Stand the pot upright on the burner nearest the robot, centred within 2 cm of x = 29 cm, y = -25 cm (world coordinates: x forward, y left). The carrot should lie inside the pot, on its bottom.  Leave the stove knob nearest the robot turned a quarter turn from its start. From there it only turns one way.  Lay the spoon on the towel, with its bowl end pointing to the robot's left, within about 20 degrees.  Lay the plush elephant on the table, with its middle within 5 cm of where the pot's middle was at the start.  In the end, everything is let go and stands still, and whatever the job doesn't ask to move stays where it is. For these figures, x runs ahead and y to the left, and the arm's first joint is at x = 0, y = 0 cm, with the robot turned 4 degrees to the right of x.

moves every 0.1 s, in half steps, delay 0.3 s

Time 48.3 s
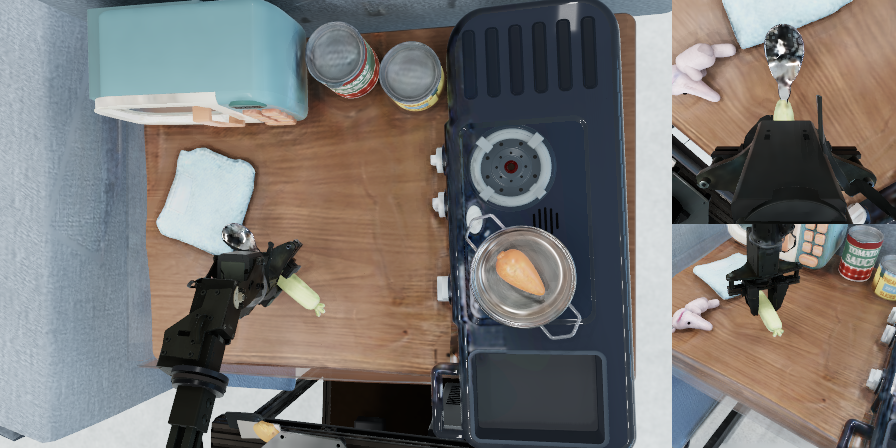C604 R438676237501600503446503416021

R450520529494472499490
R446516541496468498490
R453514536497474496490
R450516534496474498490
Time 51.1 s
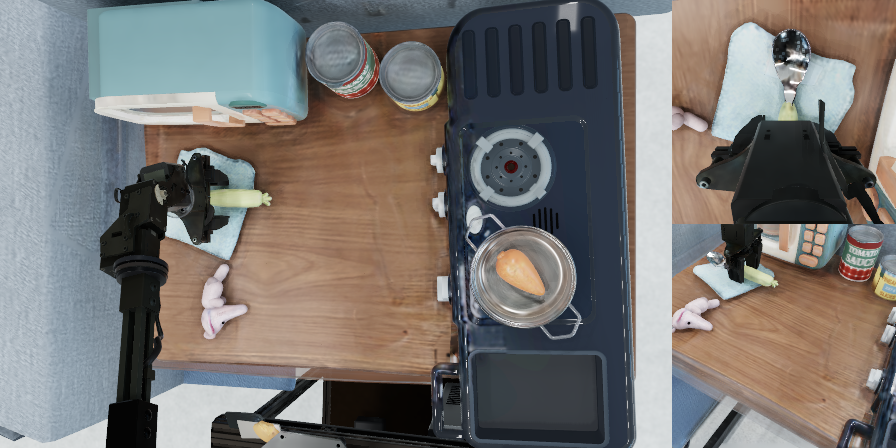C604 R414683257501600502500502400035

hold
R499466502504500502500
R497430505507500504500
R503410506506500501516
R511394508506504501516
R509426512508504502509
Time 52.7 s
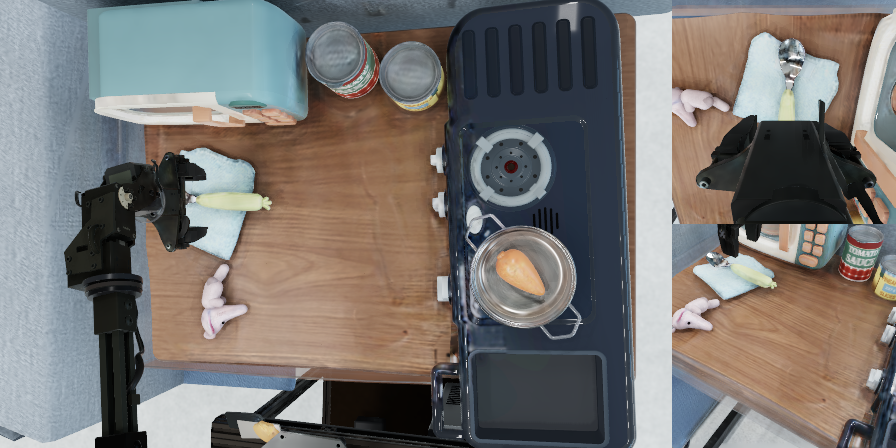C604 R413669256500600503502503400051

hold
hold
hold
hold
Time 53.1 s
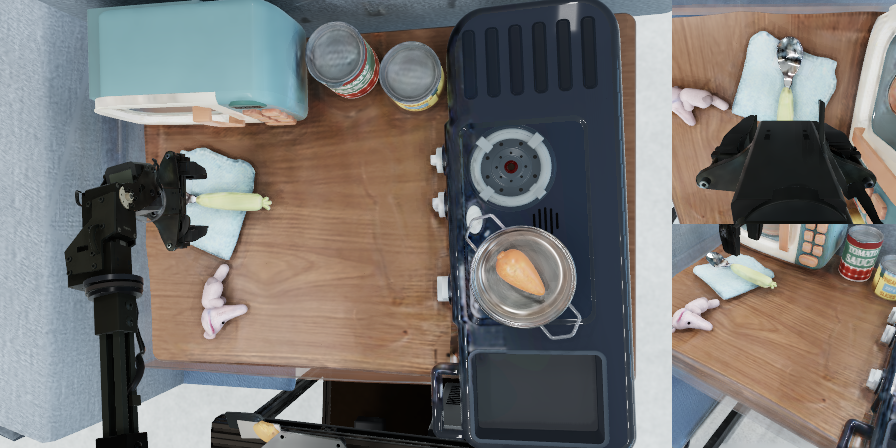C604 R414668256500600503501503400051

hold
hold
hold
hold
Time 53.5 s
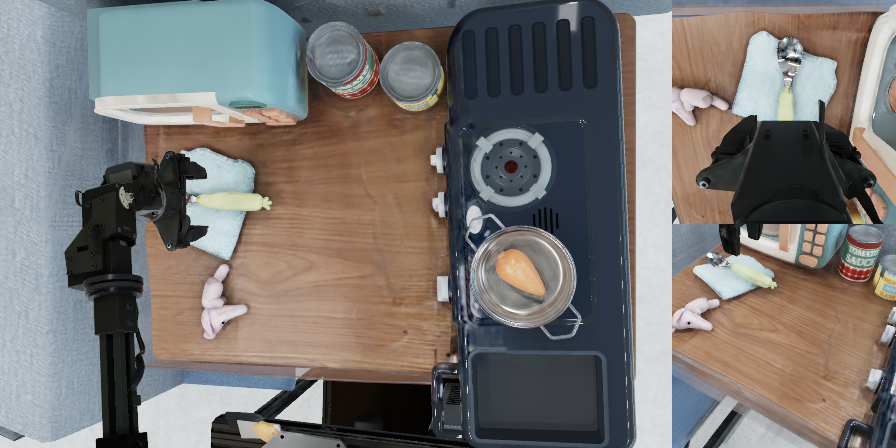C604 R414668256500600503501503400051

hold
hold
hold
hold
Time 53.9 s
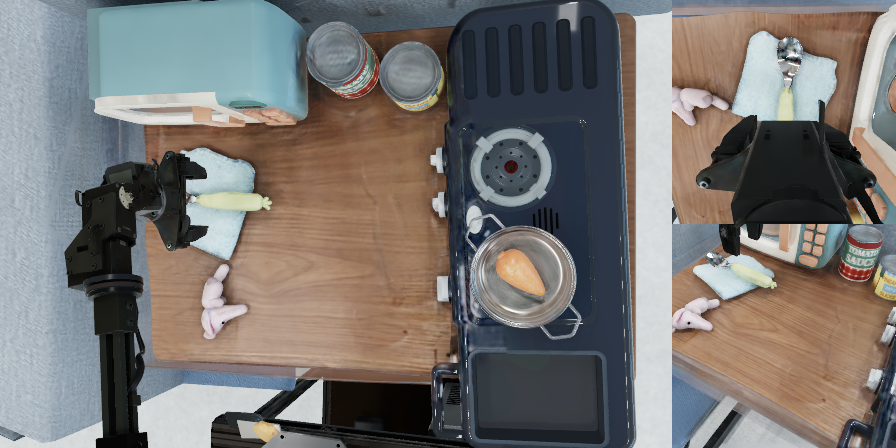C604 R414668256500600503501503400051

done
